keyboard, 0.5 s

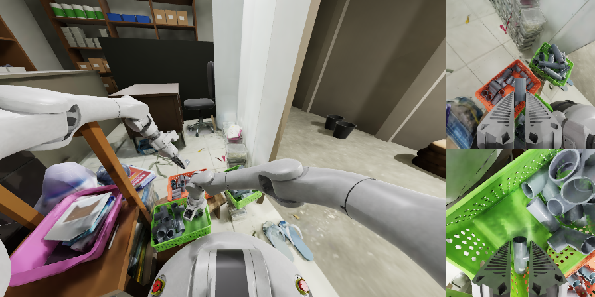R -161 729 428, -16 97 20, -94 -21 28, 50. L -241 502 589, 35 92 18, 87 -24 -44, 28. Base. Camera 759, 0 54 84, 100 0 0

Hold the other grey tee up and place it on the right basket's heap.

R> a1 f1 s1 L> x28
